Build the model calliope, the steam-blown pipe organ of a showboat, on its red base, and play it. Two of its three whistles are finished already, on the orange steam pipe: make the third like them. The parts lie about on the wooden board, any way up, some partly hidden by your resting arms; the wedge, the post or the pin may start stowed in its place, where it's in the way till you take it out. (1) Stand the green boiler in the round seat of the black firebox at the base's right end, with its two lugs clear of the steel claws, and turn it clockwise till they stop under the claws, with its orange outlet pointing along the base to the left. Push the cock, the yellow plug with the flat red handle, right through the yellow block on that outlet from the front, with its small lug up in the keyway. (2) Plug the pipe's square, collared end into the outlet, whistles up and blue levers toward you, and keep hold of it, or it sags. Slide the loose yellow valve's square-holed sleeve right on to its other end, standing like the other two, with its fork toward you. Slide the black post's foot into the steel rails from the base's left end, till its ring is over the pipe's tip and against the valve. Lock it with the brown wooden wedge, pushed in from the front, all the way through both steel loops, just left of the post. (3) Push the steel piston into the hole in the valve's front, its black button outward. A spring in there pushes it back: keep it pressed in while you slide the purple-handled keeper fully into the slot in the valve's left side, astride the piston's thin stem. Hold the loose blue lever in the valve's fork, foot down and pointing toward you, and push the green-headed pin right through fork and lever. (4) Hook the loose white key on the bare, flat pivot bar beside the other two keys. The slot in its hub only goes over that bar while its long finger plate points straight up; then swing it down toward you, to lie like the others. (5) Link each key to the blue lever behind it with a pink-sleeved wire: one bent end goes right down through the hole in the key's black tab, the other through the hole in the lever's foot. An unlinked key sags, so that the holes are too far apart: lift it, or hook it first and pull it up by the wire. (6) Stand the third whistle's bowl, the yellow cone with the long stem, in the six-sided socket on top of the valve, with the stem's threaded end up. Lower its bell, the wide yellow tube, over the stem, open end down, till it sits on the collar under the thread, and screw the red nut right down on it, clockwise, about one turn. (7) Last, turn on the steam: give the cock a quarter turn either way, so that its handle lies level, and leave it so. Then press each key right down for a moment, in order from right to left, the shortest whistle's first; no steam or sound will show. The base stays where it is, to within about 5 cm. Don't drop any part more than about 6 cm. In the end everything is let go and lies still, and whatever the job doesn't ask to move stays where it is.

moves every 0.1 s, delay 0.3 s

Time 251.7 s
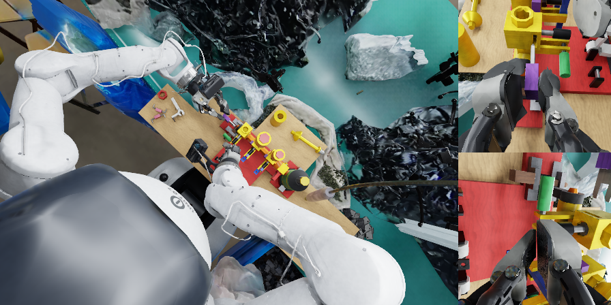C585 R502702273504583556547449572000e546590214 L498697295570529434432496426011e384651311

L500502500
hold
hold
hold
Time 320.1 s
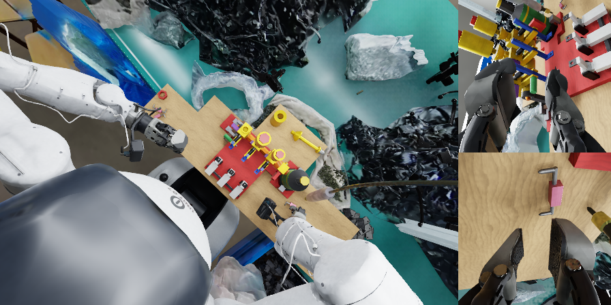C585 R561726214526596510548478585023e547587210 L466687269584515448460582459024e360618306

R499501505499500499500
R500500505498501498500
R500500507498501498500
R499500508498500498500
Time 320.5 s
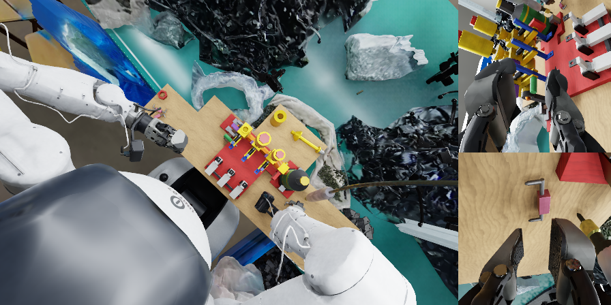C585 R561727217529595506548480586023e544588214 L466687269584515448460582459024e360618306

R500500505
R499501503
hold
hold
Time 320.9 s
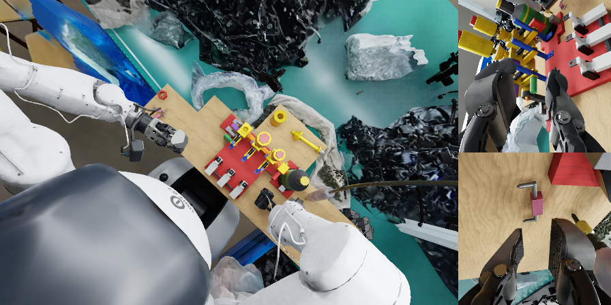C585 R561727220532595503548481586023e543588216 L466687269584515448460582459024e360618306

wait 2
R502506500
R505511500499499500500
R505510499
R504509499
R502508499
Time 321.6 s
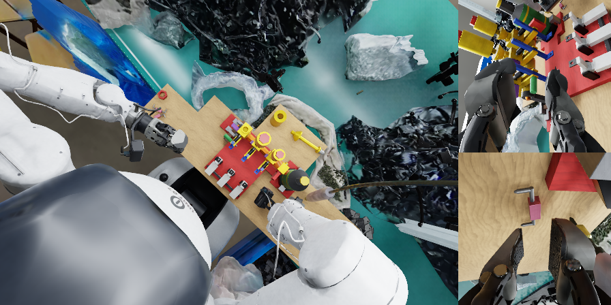C585 R561728220532595502548482586023e543589217 L466687269584515448460582459024e360618306

R502507499
R502504499
R502504499
R502505499
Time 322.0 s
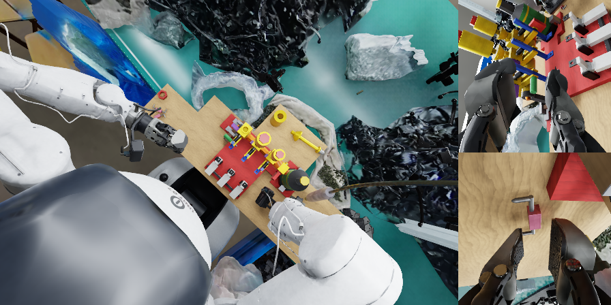C585 R562732220532595502547482586023e544593218 L466687269584515448460582459024e360618306

R502506499
R502506500
R502504500
hold
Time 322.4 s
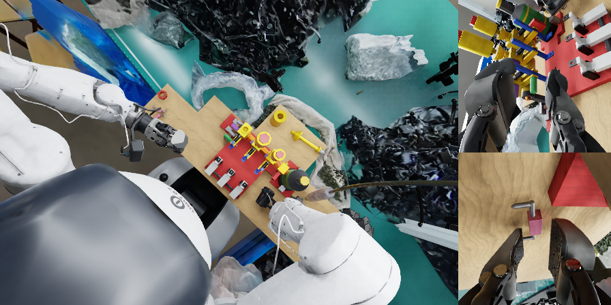C585 R563734220532595502547482586023e545595218 L466687269584515448460582459024e360618306

hold
hold
hold
R500500499500500500477
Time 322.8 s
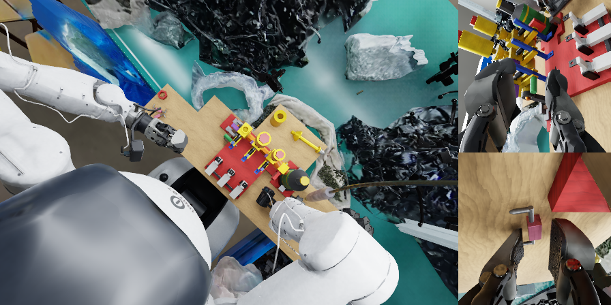C585 R563735220532595502547482586023e545596219 L466687269584515448460582459024e360618306

R500500499500500500477
R500500499500500500488
R500500499500500500490
R500500499500500500490
R500500499500500500490
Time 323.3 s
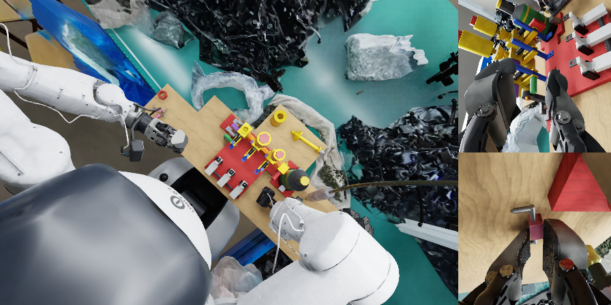C585 R564735220532595502547482586011e545596218 L466687269584515448460582459024e360618306

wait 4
R497493497 L506503496498499500540
R495486496 L512505492497499501540
R495482496 L520509484494499501540
R495481496 L525512479492499501540
R497488497 L516509483494500501532
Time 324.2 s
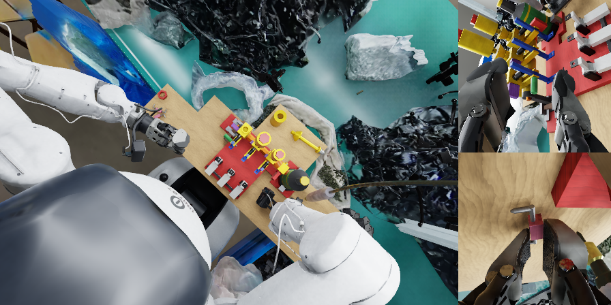C585 R563733219532595502547482586011e545595218 L468687268584515448460581458046e362620307

R499490497501499502490 L516509484494499502517
R499490496502499503490 L523512483493498502505
R501487494502500503490 L527512477492499501500
R501482494502498504490 L527513477492498501500
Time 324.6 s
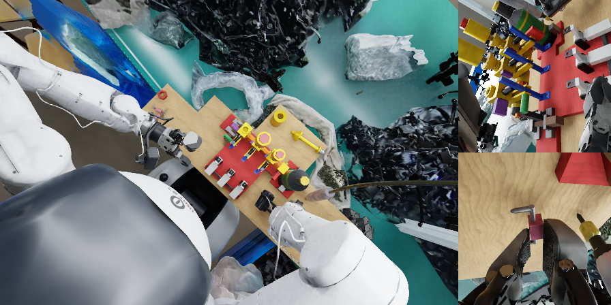C585 R561728218531595502547482586011e543588216 L476691262585511449460577450096e370628312

R502477493503496505490 L527513477491498502500
R503475493504496505490e501474470 L527513478491498502500
R504470492506493506490e500470463 L527512479492498501500
R504465494508491507490 L526512479493499501500e522531492
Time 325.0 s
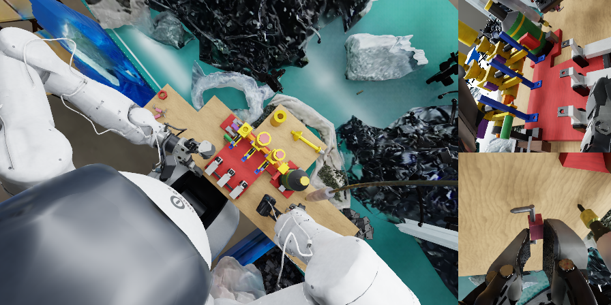C585 R561722216525597506545482587011e543582210 L487696255587508451460570441099e380638315

R506472494506494504490 L517508485495499501500e513522492
R506474496507492503490 L513506490496498501500
R503472496509488504490 L514507490496499501500
R505471495511487503490 L509504493
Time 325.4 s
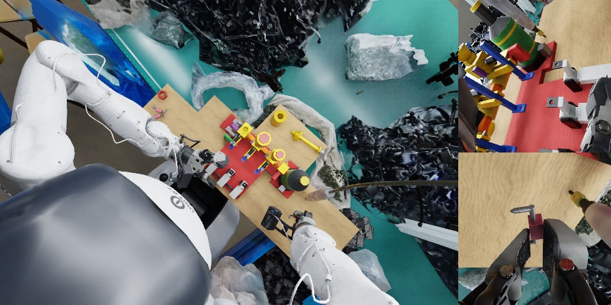C585 R562711213515597516537479590011e542571198 L497700247588504452460562433099e390649315

R504474494512487503490e497487465 L503502497
R500479492513488502490e501492465
R500481493514489501490
R495486491514490501490
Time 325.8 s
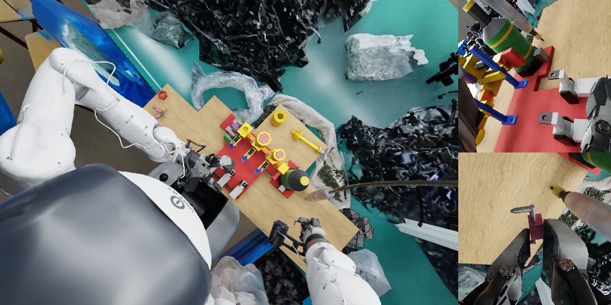C585 R562701211505595531521468592011e539564188 L501702244588503453461559430099e394653313

R493489490514491500490
R489493489515491500490
R486495490515492500490
R484500492516493500490
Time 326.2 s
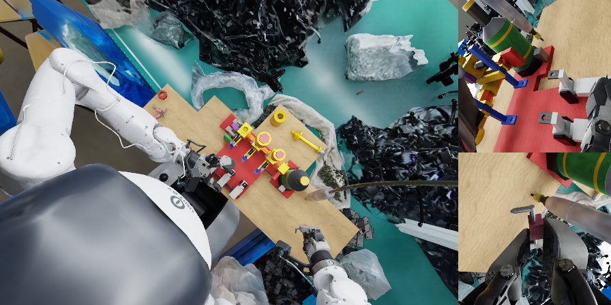C585 R560693209496586550506450587011e541563176 L501702244588503453461559430099e394653313

R482504494516493499490e519522455
R480508498516494500490e519528445
R481507507518495500490
R479509513518494500490
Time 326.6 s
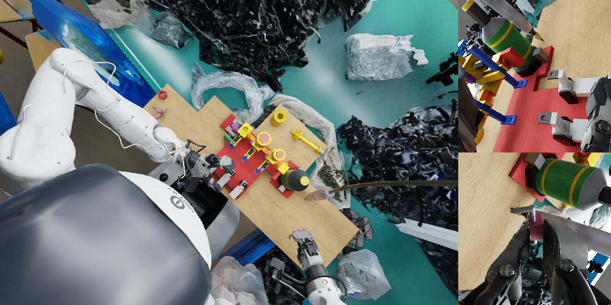C585 R553692205488573567494432573011e547569167 L501702244588503453461559430099e394654313

R477512516517494500490e512547449
R477513523517494500490e507554446
R480511528517494500490
R489506520511496500490
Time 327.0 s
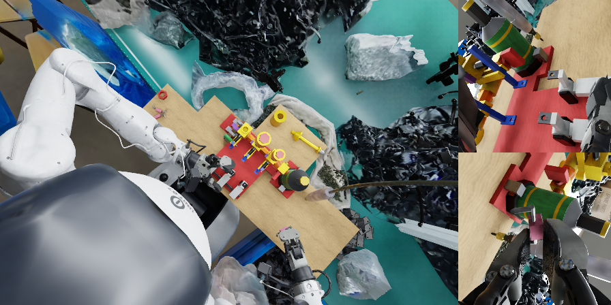C585 R543696208480555581487417554011e554582149 L501702244588503453461559430099e394654313

R490507520510496500490
R485509525513494500490e494554472
R487507522511496501490e492549476
R490506524511496501490
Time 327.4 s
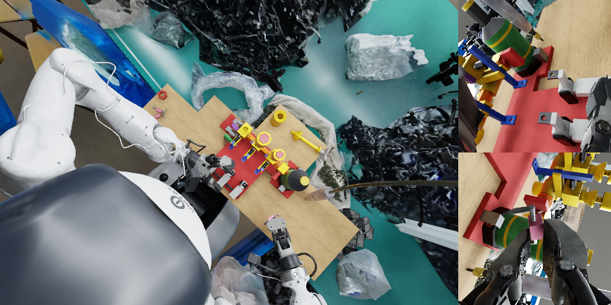C585 R535700216473539588484408535011e556602133 L501702244588503453461559430099e394654313

R487508529513494500490
R490506526511496500490
R492505527511496501490
R490506527512495500490
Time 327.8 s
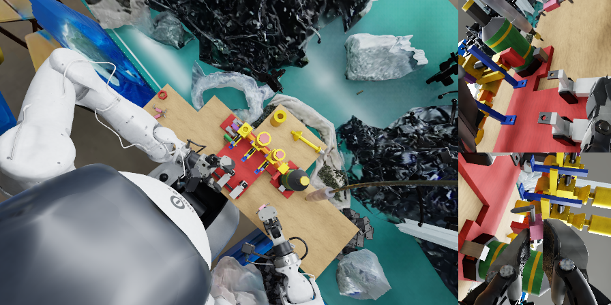C585 R528703224464524590483403519011e552622125 L501702244588503453461559430099e394654313

R492506527511496500490
R498502516506498500490
R498501513505499500490
R496503513506498500490
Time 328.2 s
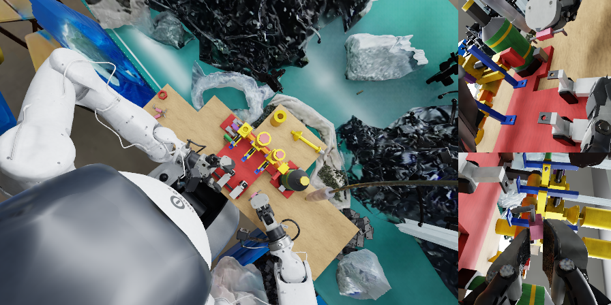C585 R523706234457510590483401503011e545644122 L501702244588503453461559430099e394654313

R495503514506498501490e486528507
R498503512504498501490e488523507
R499502509503499500490
R500501508503499500490
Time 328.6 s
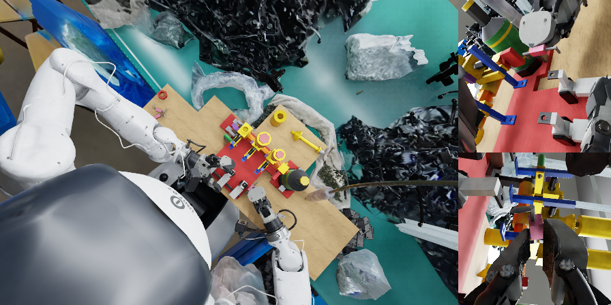C585 R520707240453502588484402494011e541654124 L501702244588503453461559430099e394654313

R500500507503499500490
R500501506
R499501506502499500490
R498502506503499500490
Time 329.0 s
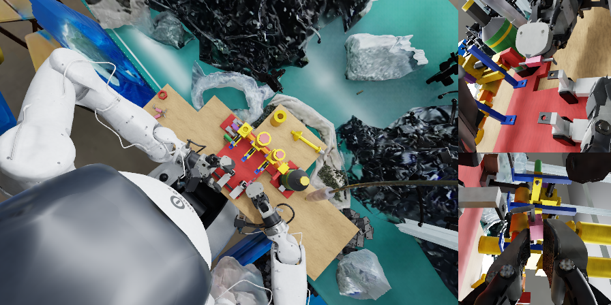C585 R519708243451498587485402489011e538661127 L501702244588503453461559430099e394654313

R500501505e492510503
R501501502e494505500
R503500500
R502500500
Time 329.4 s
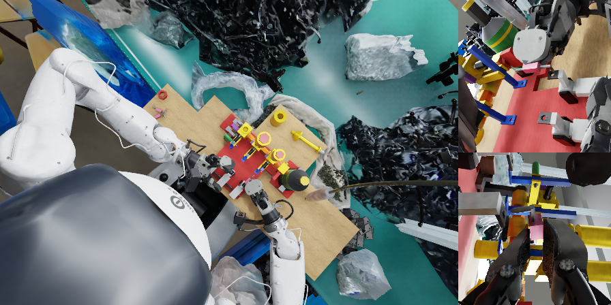C585 R518709245450495586485402485011e536664129 L501702244588503453461559430099e394654313

R502500500
R503500500
R502500500
R502500500
R502500501
R503499501
R503499501
R502500500
R502500500
R502499501
R503500501502499502490
R504500501504498504490
R505501501505498505490
R505501502505498505490
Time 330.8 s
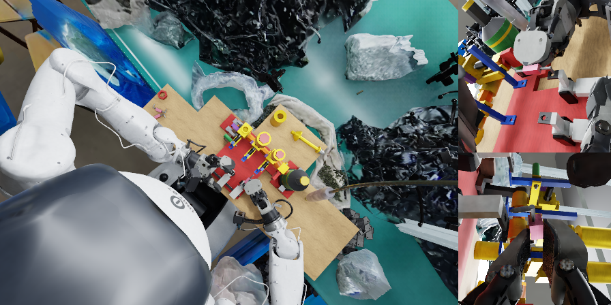C585 R517709245449494586486402485011e535666129 L501702244588503453461559430099e394654313

R504501502505498505490e489516511
R504501502505498505490e487517512
R506501502504501503490
R505503502
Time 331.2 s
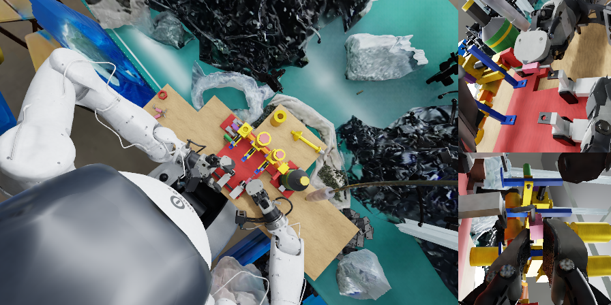C585 R518709245447484583494403477011e534670133 L501702244588503453461559430099e394654313

R500500500500500500490
R500500500
R499495500 L500502501
R499494500 L500503502
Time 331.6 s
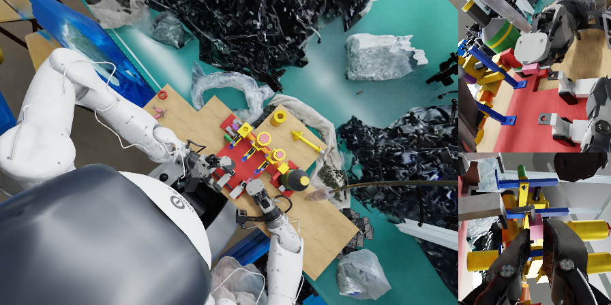C585 R518709245446480582497403474011e531673135 L501701244588503453460559429099e394653313

R500497500 L500502501
hold
R502499500
R502499500
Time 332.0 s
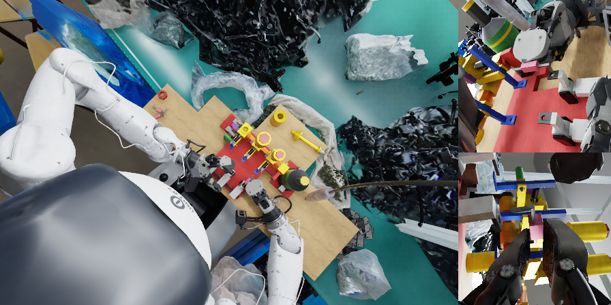C585 R518708245446480582498403475011e532672134 L501702244588503453460559430099e394653313

R504499501502501500490
R505498502504501501490
R505499502
R503500502e495504501
R500500500500500500490
R500500500
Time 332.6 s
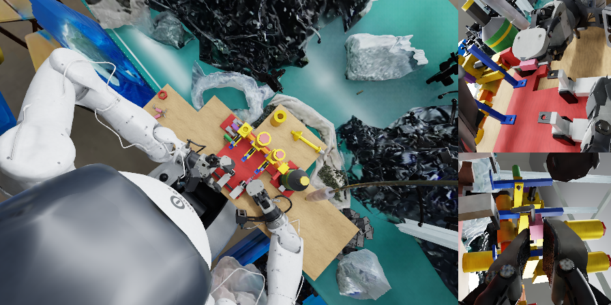C585 R518707245446477581498404472011e531673135 L501702244588503453460559430099e394653313

R496503499 L500503502
R497502499 L500503503
R498501499 L500502502
hold
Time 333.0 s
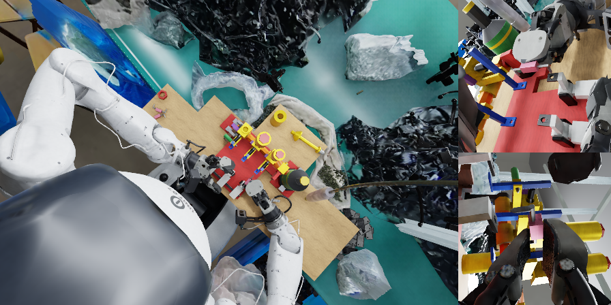C585 R518707244446477581498404472011e531673134 L501701243588503453460559429099e394653313

hold
R502502501
R505503502500499501490
R506505503
R500500500500500500490
R500500500500500500490 L501503502
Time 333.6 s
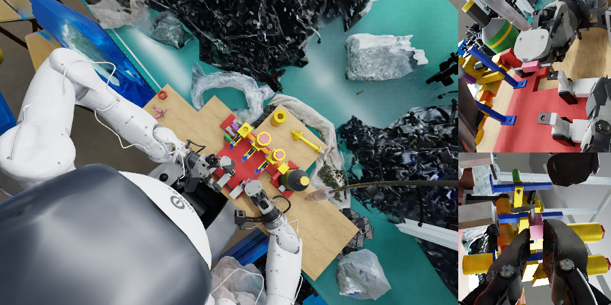C585 R517707244446477581498404472011e531673134 L501702244588503453460559430099e394653313

R496501497 L501503502
L500502501
L500500500
hold
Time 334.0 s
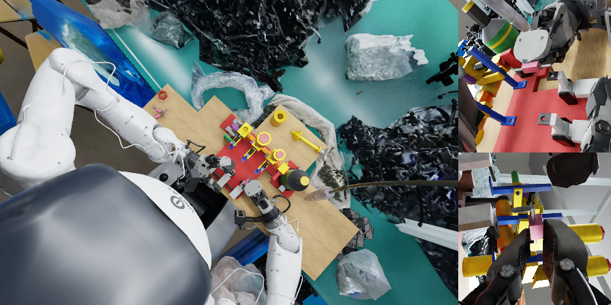C585 R517707244445477580499404472011e531673135 L501702244588503453460559430099e394653313

R503502501
R505503501
R500500500
hold
R498500500 L501503502
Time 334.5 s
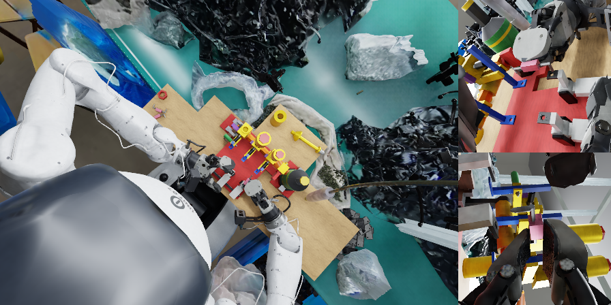C585 R517707244444477580500404472011e531673135 L501702244588503453460559430099e394654313

L501503502
L501502502
R502499500
R502499500
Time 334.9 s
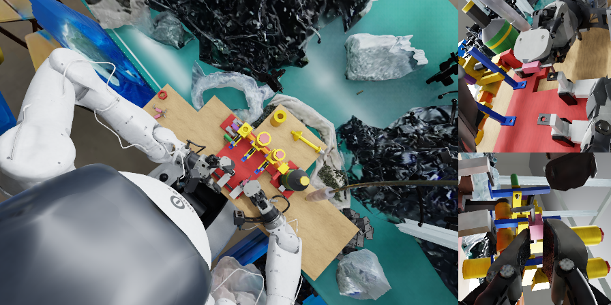C585 R515707244445477580500404472011e531673134 L501702243588503453460559430099e394653313

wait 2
R504501501
R506503502500501501490
R507504503
R500500500
R500500500
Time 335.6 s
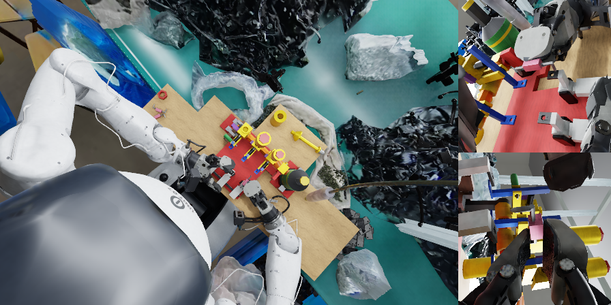C585 R516707244445477580500404472011e531673134 L501702244588503453461559430099e394654313

hold
hold
hold
hold
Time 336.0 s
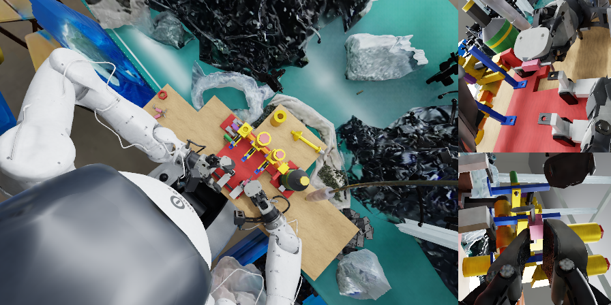C585 R516706244446476581500404472010e531673134 L501702244588503453461559429099e394653313

R502502501
R504503502
R504502502
R503503502499500499490e490507502
R503504502e488509502
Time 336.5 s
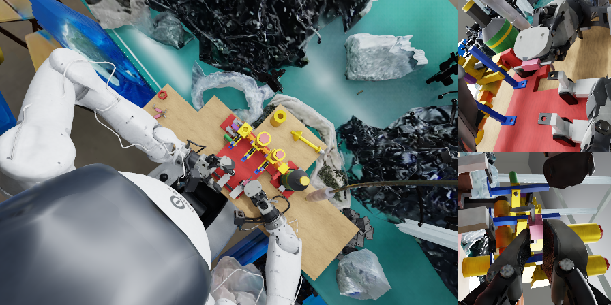C585 R517706244446477581500404472010e530673134 L501702244588503453461559429099e394653313

R504502502
R504503501
R504504501
R504504502e491507503
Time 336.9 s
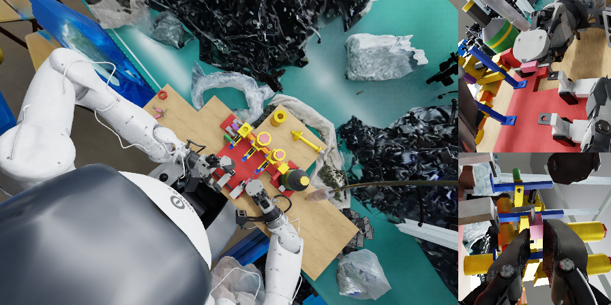C585 R518707245445478581499404473010e528675135 L501702244588503453461559429099e394653313

R500500500 L500502501
R500500500500500500490 L500503501
R496497498 L500504501
R496497499 L500503501
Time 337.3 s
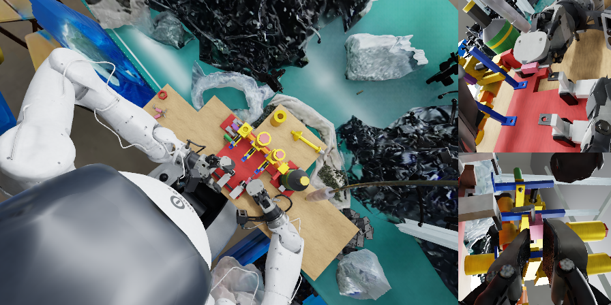C585 R518708245445478580499404473010e527676135 L501701243588503453461559429099e394653313

R497499499
hold
hold
R501501501
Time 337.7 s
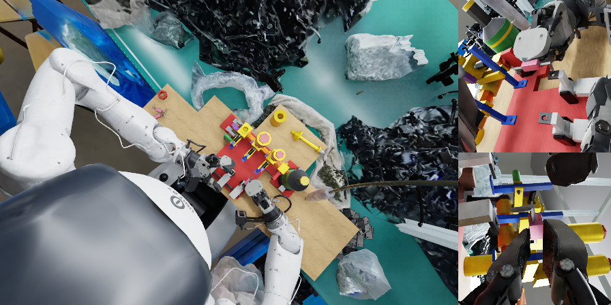C585 R517707244444478580499404473010e527676135 L501702244588503453461559430099e394653313

R503503502499501500490
R504504503
R504505504499502499490e490507503
R502504503e488507503
R501502501
R501503500
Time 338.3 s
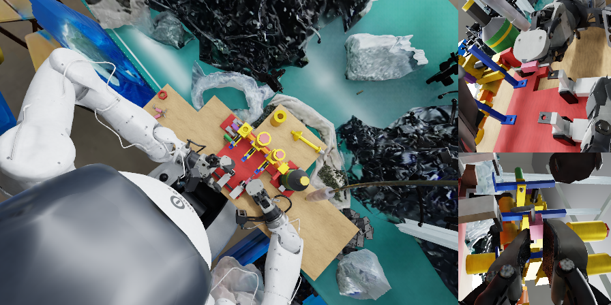C585 R518708245445479581498403474010e526676135 L501702244588503453461559430099e394653313

R501503500
R501503500
R501504500e490507504
R501505500e488508504
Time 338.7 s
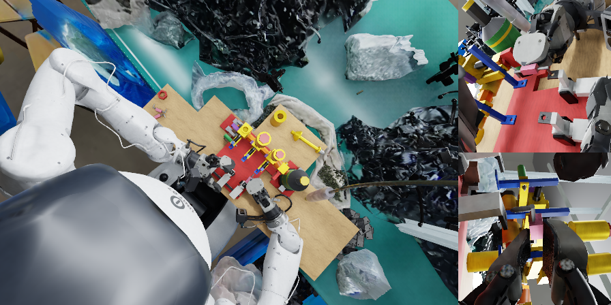C585 R518709246446479582498403474010e524678136 L501702244588503453461559430099e394653313

R500500500
R500500500500500500490
R499496499 L500502501
R499496500 L500503501
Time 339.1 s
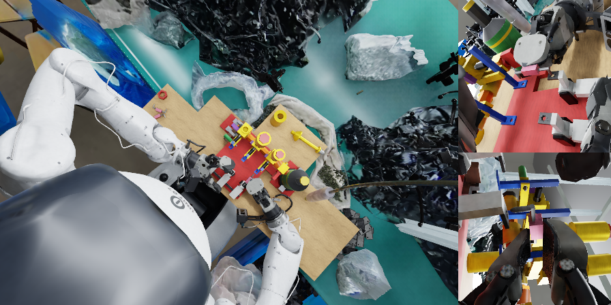C585 R519709245445480581497403474010e523678136 L501701244588503453461559429099e394653313

R499497499 L500502501
hold
hold
hold
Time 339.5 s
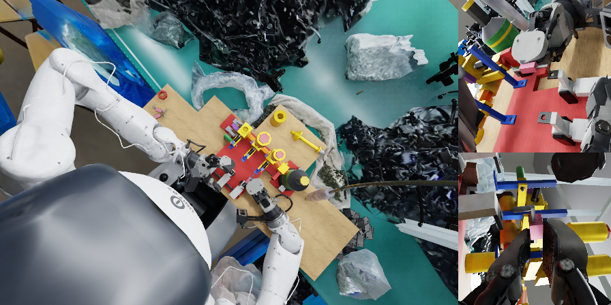C585 R518708245445480581497403474010e522678135 L501702244588503453460559430099e394653313

hold
R501500500499501500490
R502500499498502500490
hold
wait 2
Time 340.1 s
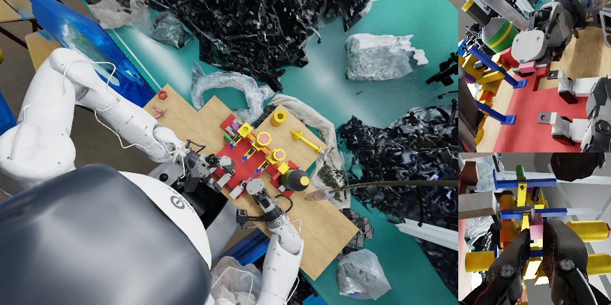C585 R519708245446481582497403475010e522678135 L501702244588503453460559430099e394654313

hold
R500503499500500501490
R501505499
R501505500
R500503501
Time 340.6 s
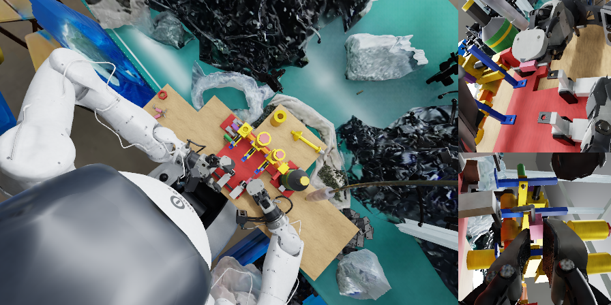C585 R519708245446481582497403476010e522677134 L501702244588503453461559430099e394653313

Re491506504
R500502500e490507504
R501502500
R501503500
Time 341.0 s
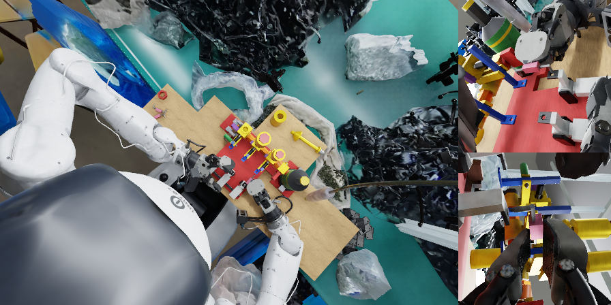C585 R519709245446481582497403476010e522678135 L501702244588503453461559430099e394653313

R500503500
R500503500
R500504500
R500504500
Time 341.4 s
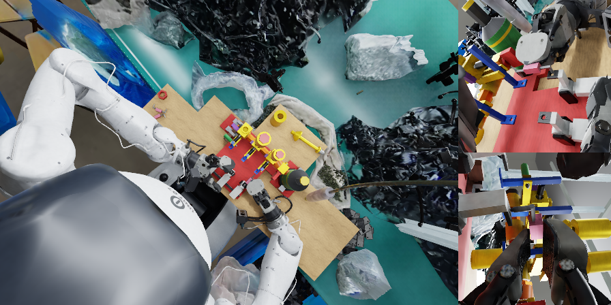C585 R519710245447481582497403476010e519679135 L501702244588503453461559430099e394653313

R500504500e495504504
R500500500
R500500500
R499497499 L501503500
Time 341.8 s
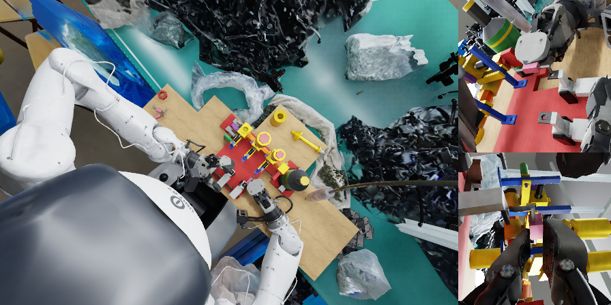C585 R519709245446481582497403476010e519679135 L501702244588503453461559430099e394653313

R499497500 L501503500
R499497500 L501502500
hold
hold
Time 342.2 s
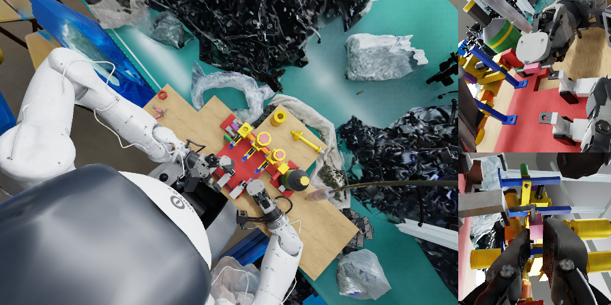C585 R519709245446481582497403476010e519679135 L501702244588503453461559430099e394653313

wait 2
R501498501501499499490
R501497501
R501497501
hold
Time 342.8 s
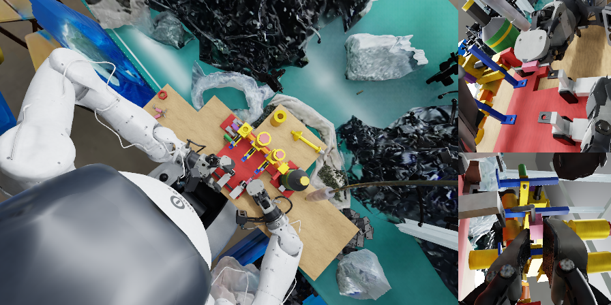C585 R519708245446481582497403476010e519679135 L501702244588503453461559430099e394653313

hold
hold
hold
R500503501
